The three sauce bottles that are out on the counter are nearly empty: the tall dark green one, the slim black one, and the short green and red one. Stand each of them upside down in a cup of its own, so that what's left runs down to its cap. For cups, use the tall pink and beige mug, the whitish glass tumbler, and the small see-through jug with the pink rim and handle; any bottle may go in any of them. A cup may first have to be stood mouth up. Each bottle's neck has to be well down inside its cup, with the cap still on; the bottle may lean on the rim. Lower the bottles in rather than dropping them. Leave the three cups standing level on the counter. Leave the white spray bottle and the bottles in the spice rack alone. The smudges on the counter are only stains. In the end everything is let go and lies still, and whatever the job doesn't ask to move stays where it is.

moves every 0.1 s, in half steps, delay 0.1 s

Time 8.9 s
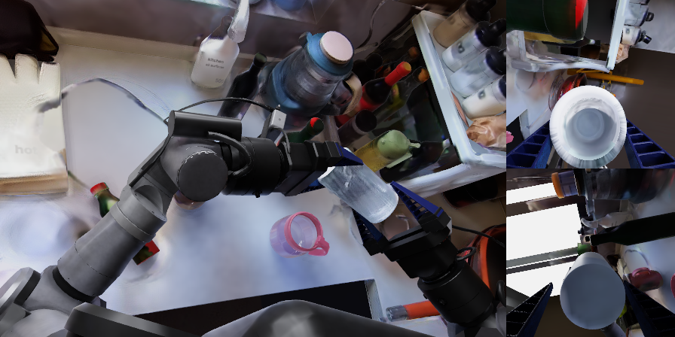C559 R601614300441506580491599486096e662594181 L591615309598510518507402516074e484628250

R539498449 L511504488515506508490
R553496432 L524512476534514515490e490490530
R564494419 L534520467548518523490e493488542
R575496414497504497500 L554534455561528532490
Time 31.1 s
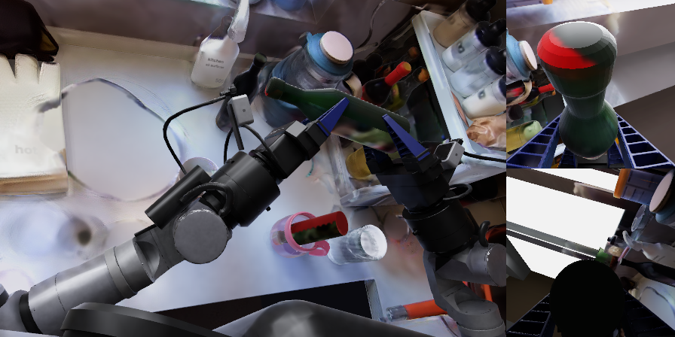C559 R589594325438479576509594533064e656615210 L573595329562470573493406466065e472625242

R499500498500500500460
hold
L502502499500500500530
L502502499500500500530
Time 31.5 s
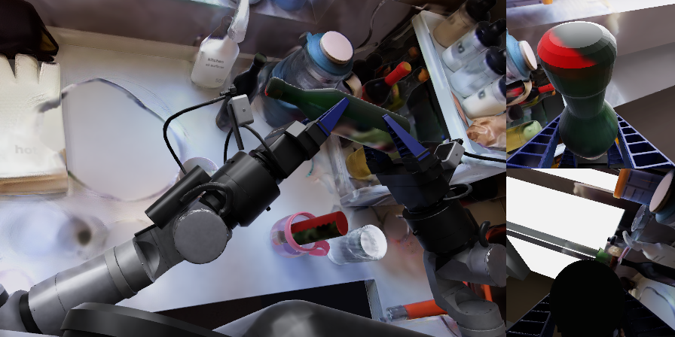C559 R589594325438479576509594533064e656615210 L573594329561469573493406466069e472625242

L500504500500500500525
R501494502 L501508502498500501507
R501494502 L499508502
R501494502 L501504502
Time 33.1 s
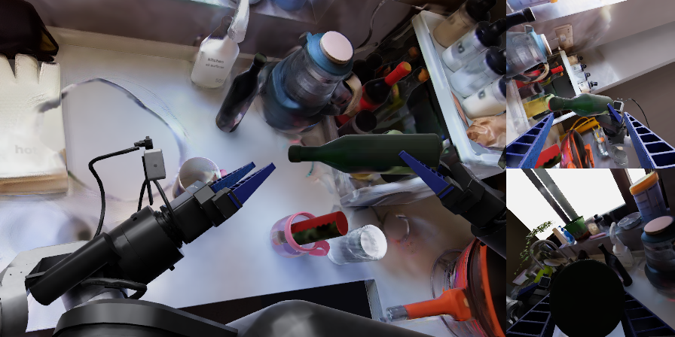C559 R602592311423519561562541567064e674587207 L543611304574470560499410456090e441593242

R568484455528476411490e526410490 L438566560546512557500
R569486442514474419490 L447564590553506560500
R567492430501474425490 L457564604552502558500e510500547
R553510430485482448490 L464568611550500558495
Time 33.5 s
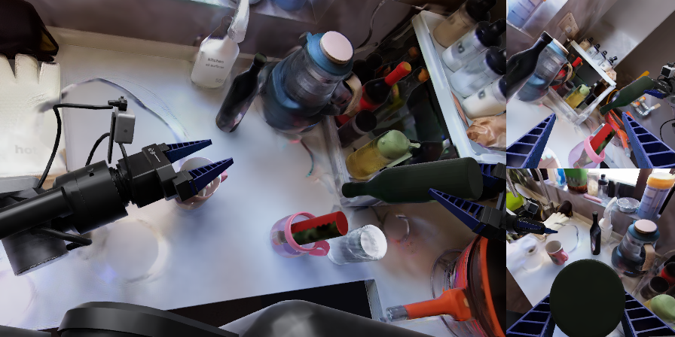C559 R615590297434557549557496582064e679570206 L533625319588486546529437428088e440585254

R540522436472492469490 L467566616550500556495
R527524457476498482490 L479570612549500552494
R519516478486500489490 L485574606546498551500
R510508493493502496490 L503570580535498542500
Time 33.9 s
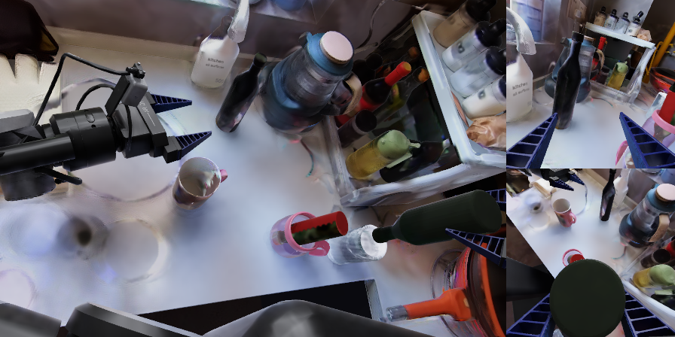C559 R620594287443574535552499585064e680560206 L528640341589506545545481413080e445590263

R508502500 L517564558525500530500
R506500505 L522546527515500516500
R506500505 L517530514509498508500
R506500505 L510514505
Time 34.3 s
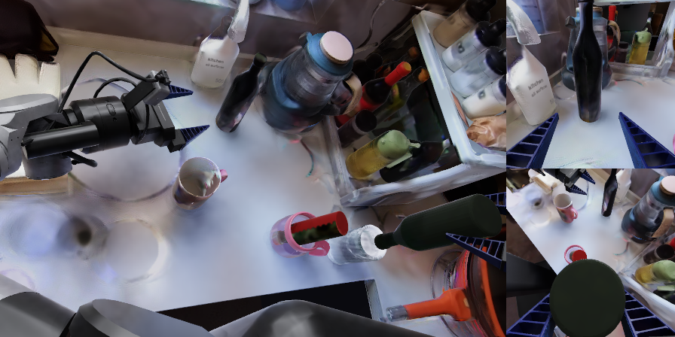C559 R620595287443575535552500585064e680559206 L532650348588513546547500412080e450595268

R506500505 L503504503
R503502503 L499500502
hold
hold
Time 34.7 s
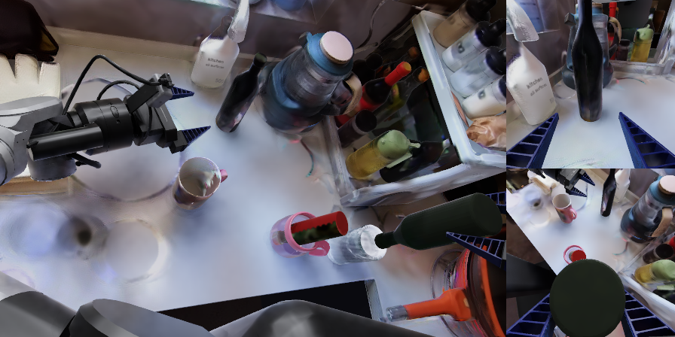C559 R621595287443575535553500585064e680559206 L532651348587514547547500412080e451597268

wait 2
R500508500
R500518500
R499542498
R499560498
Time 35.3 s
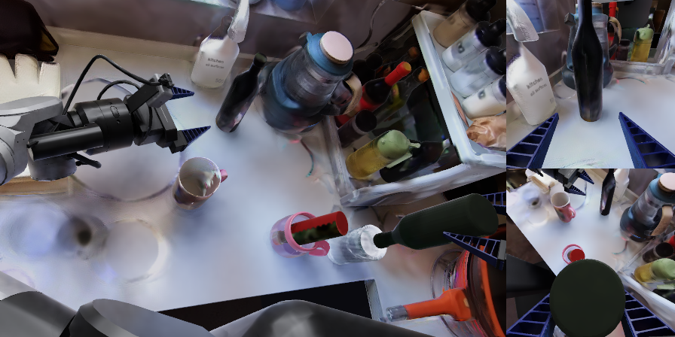C559 R621599288444575536553500585064e679561205 L532651348587514547547500412080e451597268

R496578495501498502490
R497588497
R496576495
R494560495
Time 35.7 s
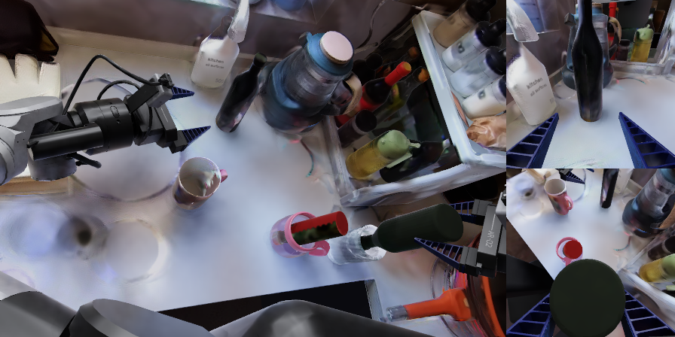C559 R622615288443574536553499585064e679568202 L532651348587513547547500412080e451597268

R495546497
R494538495
R495528497
R497524497
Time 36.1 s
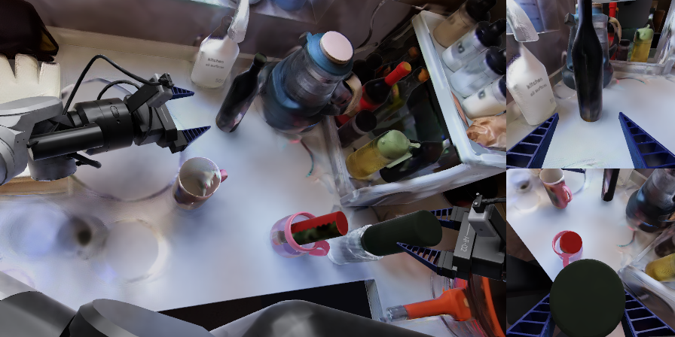C559 R621623288443574536553500585064e678571201 L532651348587513547547500412080e451597268

R498514499501498502528
R498504499501500502528
R498500499500500500524
R498502494500500500506
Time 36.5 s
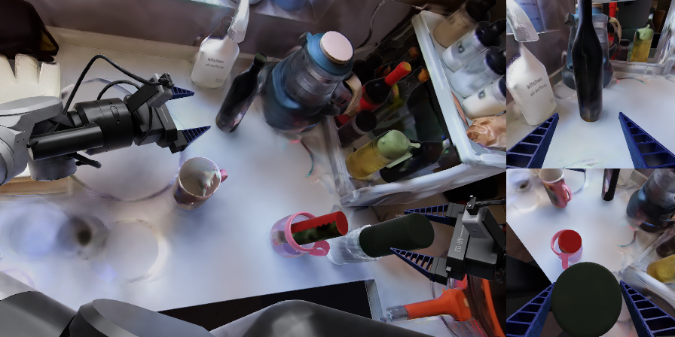C559 R621624288443573536553499585090e678572201 L532651348587513547547500412080e451597268

R498504494
R497504497
R499502496
R499500498
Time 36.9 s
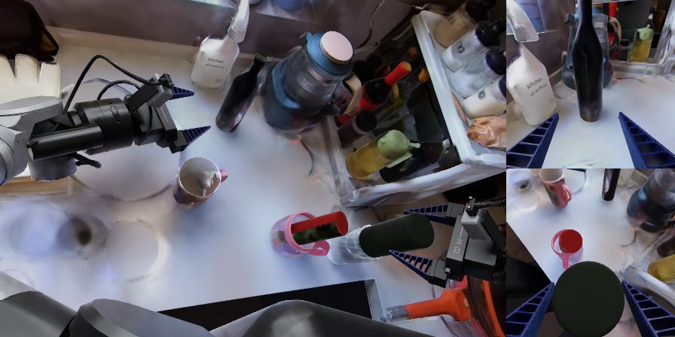C559 R621625288443573536553499585091e678572200 L532651348587513547547500412080e451597268

hold
hold
hold
L509502504
L517506508
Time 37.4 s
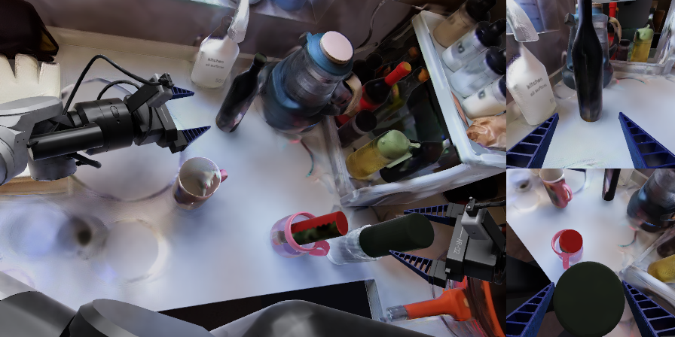C559 R621625287443573536553499585091e678572200 L533651349588513547547500412080e453597269

L537514518
L552522527
L566526535
L572530541
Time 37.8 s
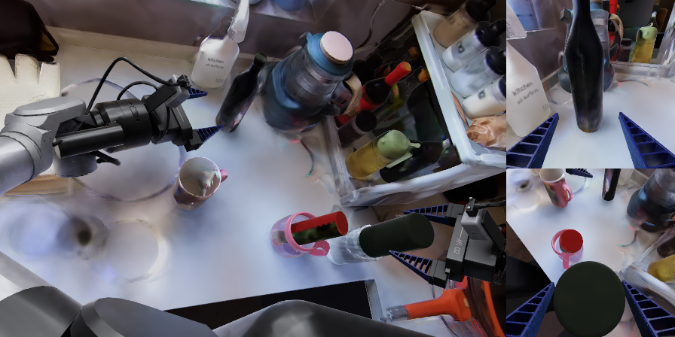C559 R621625287443573536553499585091e678572200 L543655353588513546547500412080e459602273

L563526536
L548522530
L530516523
L523510514
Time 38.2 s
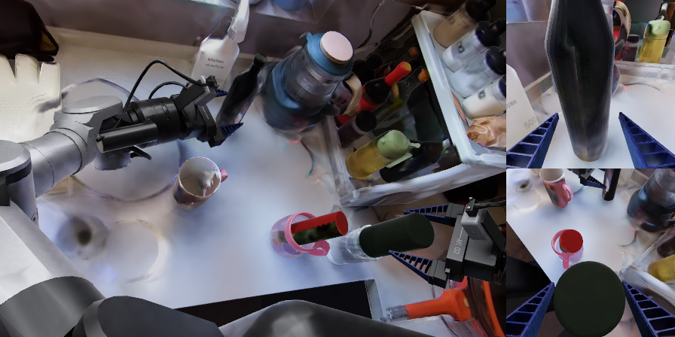C559 R621625287443573536553499585091e678572200 L554659360588513546547500412080e469607279

L510506507499500502460
L504502501498500501460
L500500500500500500460
L500500500500500500460
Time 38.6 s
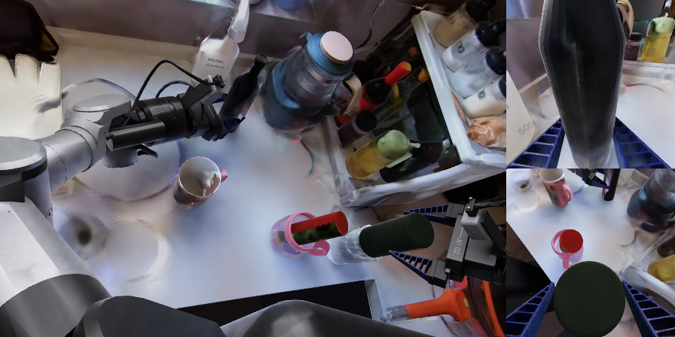C559 R621625287443573536553499585091e678572200 L555660361587514547547500412055e472607280

L500500500500500500460
L500500500500500500460
R506492498 L500488500
R509484495 L500478500
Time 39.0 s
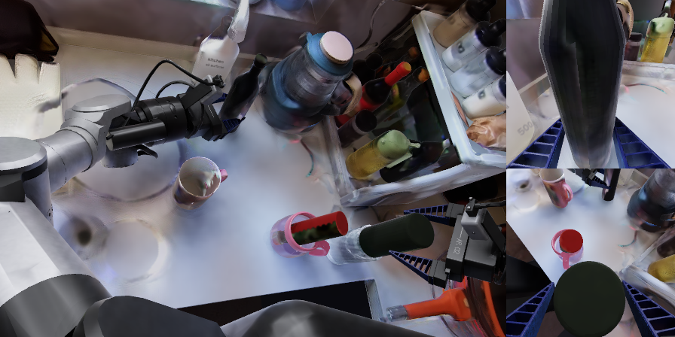C559 R621624287443574536552499585091e678572200 L555660360587515547547500412055e470606279

R522466489498500501500 L496448495496496493490
R533450484 L497422490490490486490
R546430480 L496396478471480473490
R550418473504502499500 L494386464455472461490
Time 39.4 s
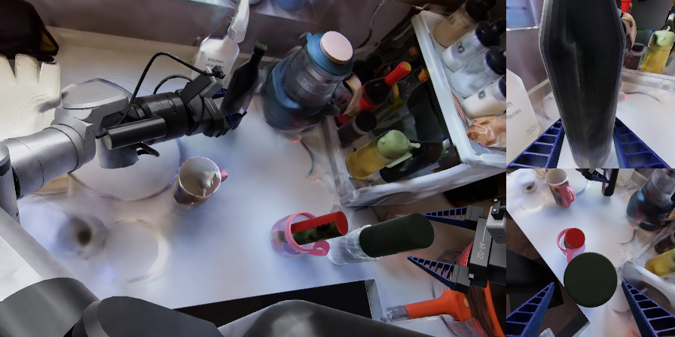C559 R627615283442574534552501586091e677571197 L553649359583514554555485418055e461603274

R555412474508504498500 L501390452444470452490
R557412473508504500500 L504400449434470444490
R552420477510504499500 L506408448427474442490
R546428480510506499500 L508410450424478441490
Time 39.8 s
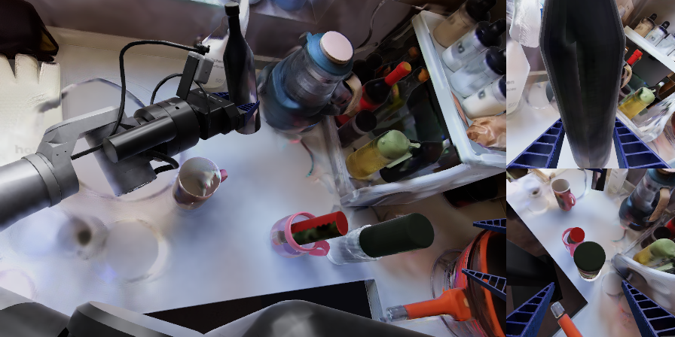C559 R638598277443573539553496584091e676572193 L552632349574516565555430454055e452604260

R532446487509506502500 L506414450424482441490
R523462493507506502500 L504414451424486441490
R508490500501502502500e499486490 L500418450424492441490
R497510505e500482494 L498418449424496441490
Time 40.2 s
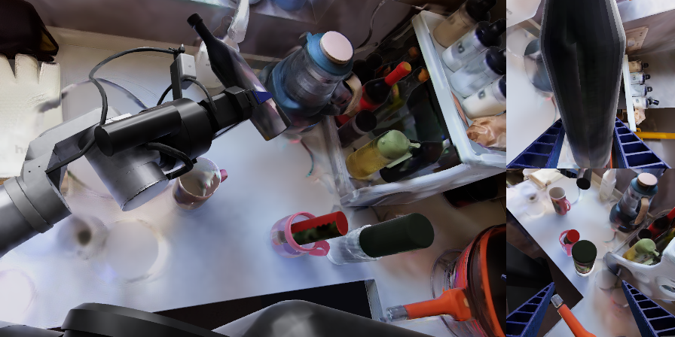C559 R642590275444571543556493583091e676572191 L552617338575523562518403513055e450605251

R488534508492496500500 L492426450426498447490e482480480
R479548508487492500500 L492430450429500448490e484486475
R481540506489494499500 L488434451430502445490
R487526504494496500500 L484442451430504447490
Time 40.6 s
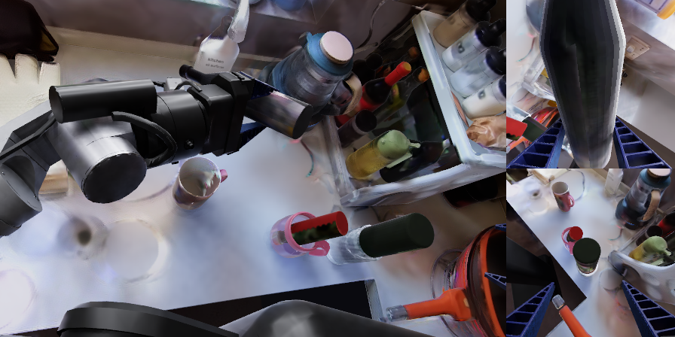C559 R639598276443573537553499585091e676569192 L551605327585522548482426565055e447602245

R493512504 L479452450429506448490
R499502502 L477460450430506445490
L477474463438506453490
L479484471446506459490
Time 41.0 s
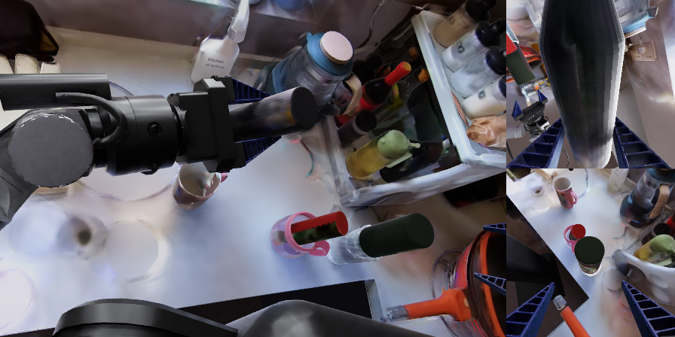C559 R639599276442574535552500585091e676568192 L547597316593510534469478592055e447603237

L485490484465504473490
L489494491478502483490
Re501510504 L493494498491502492490
Re501510502 L498496499
